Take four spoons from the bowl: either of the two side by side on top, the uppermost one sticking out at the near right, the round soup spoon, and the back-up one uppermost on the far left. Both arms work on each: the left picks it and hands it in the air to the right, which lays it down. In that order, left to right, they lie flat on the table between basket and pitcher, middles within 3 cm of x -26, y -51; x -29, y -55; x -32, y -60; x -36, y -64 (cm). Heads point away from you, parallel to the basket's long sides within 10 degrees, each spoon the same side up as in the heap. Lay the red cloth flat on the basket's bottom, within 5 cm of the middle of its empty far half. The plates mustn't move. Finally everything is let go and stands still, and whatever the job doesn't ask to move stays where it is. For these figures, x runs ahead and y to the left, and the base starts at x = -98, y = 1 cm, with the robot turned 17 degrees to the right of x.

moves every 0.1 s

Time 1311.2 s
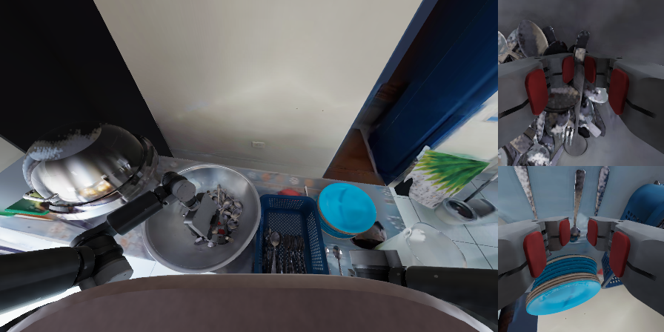C551 R605702271483588544402479503032e566613245 L467716311532594485479492403022e408610274 E500550

L500501500500500500505
L500501500500500500506
hold
R500501500500500500505
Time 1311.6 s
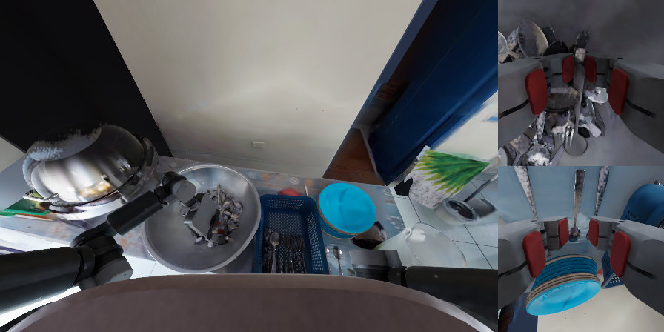C551 R605702271483588544402479503037e566613245 L467716311532594485479492403023e408610274 E500550

hold
hold
hold
hold
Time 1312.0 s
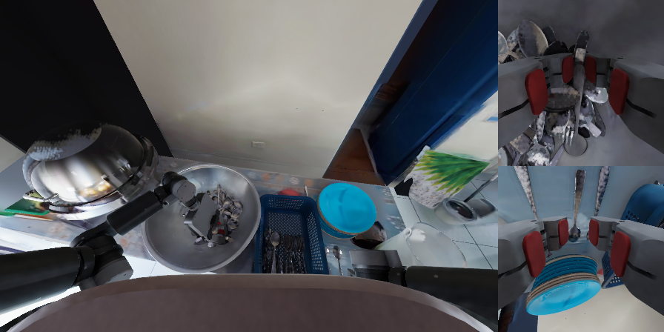C551 R605702271483588544402479503035e566613245 L467716311532594485479492403022e408610274 E500550

hold
L500500500500500500506
R500500500500500500506
hold
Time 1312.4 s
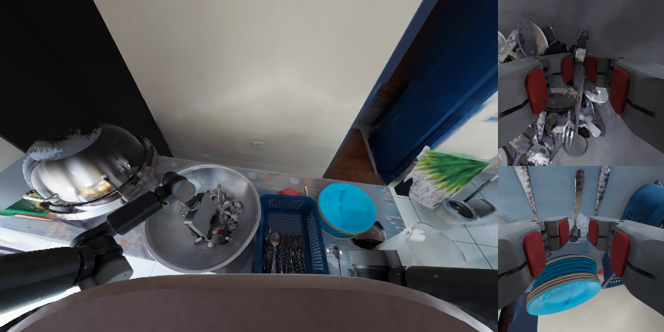C551 R605702271483588544402479503032e566613245 L467716311532594485479492403023e408610274 E500550

hold
R500501499500500500506
R500500499
R500500500 L500501500500500500493
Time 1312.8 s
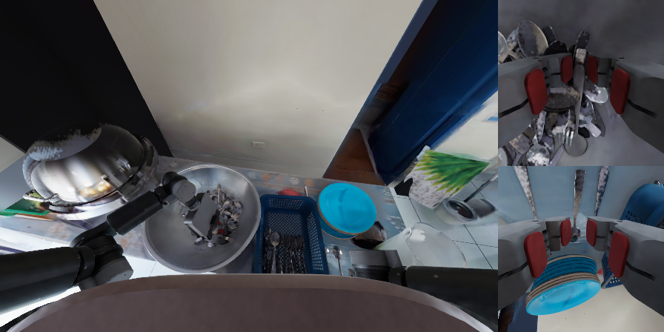C551 R605702271482588544402479503033e566613245 L467716311532594485479492403023e408610274 E500550

R500501500500500500506 L501501500500500500495
hold
hold
hold
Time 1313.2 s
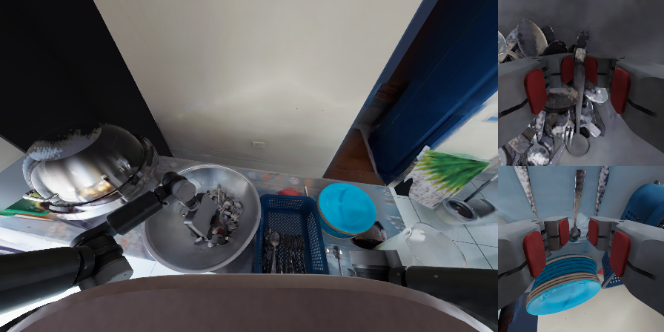C551 R605702272483588544402479503036e566613245 L467716311532594485479492403020e408610274 E500550

hold
hold
hold
R500500500500500500506
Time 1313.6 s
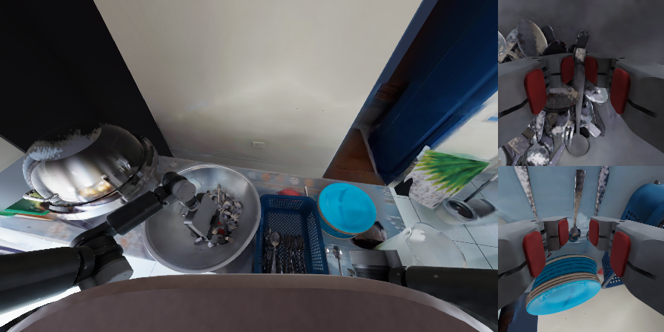C551 R605702272483588544402479503036e566613245 L467716311532594485479492403020e408610274 E500550

hold
hold
hold
hold
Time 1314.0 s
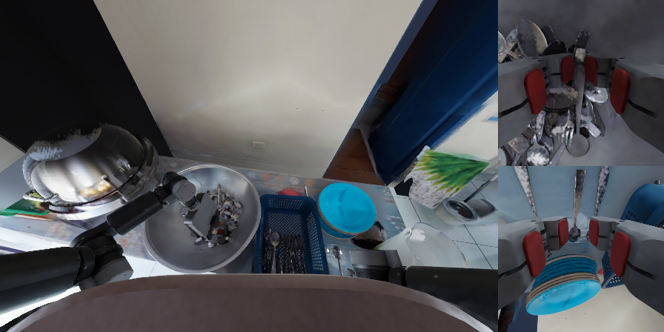C551 R605702272483588544402479503034e566613245 L467716311532594485479492403020e408610274 E500550

hold
hold
hold
hold
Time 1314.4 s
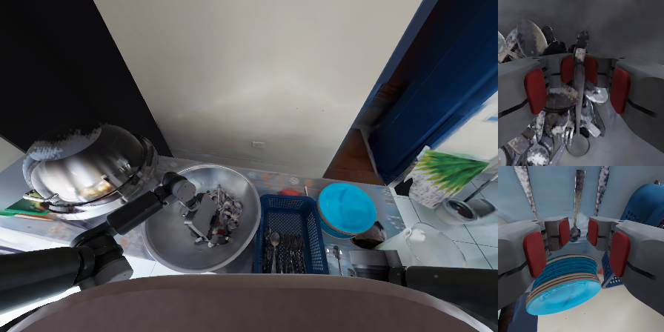C551 R605702272483588544402479503032e566613245 L467716311532594485479492403020e408610274 E500550

hold
R500500500500500500506
hold
hold
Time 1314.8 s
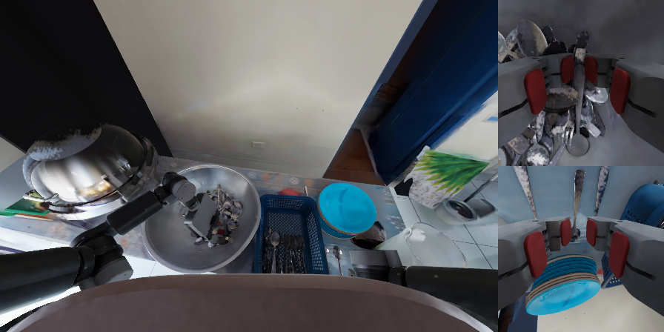C551 R605702271482588544402479503029e566613245 L467716311532594485479492403020e408610274 E500550

R500501500500500500505
hold
hold
hold
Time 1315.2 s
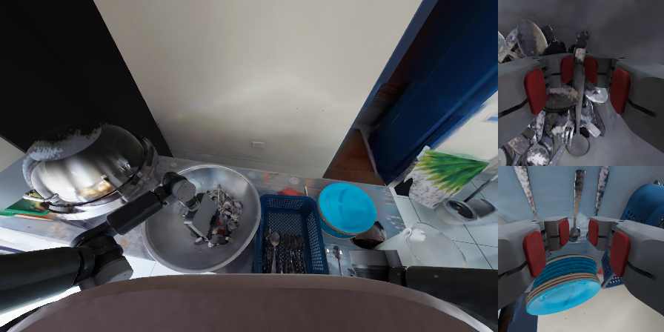C551 R605702271482588544402479503036e566613245 L467716311532594485479492403020e408610274 E500550

hold
hold
hold
R500500500500500500505
